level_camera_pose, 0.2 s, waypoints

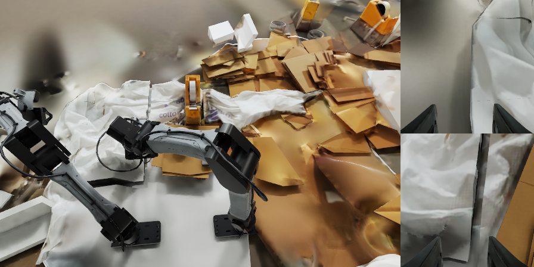R -219 714 421, -28 86 42, 96 21 20, 40. L -637 728 588, -1 76 65, 100 -2 4, 47. Camera 838, -1 82 57, 100 1 0
R445679355472586542596521520040 L341682397499576565600498504047

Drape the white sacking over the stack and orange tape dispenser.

R444681356470585543595522521040 L341685400500577564600498503047
